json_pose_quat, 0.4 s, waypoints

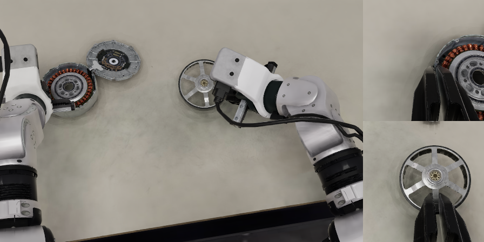R 423 -75 47, 52 60 -60, 84 -48 25, 7. L 467 221 36, 74 3 -68, 3 -100 -1, 3. Camera 70 30 692, 43 -5 -90, -11 -99 0
{"right": {"position": [0.423, -0.075, 0.047], "rotation": [0.118, -0.745, -0.497, -0.430], "gripper": 0.007}, "left": {"position": [0.467, 0.221, 0.036], "rotation": [0.011, -0.916, -0.013, -0.402], "gripper": 0.003}}

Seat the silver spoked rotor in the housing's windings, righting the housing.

{"right": {"gripper": 0.000}, "left": {"position": [0.439, 0.215, 0.092], "rotation": [0.010, -0.912, -0.014, -0.410], "gripper": 0.000}}
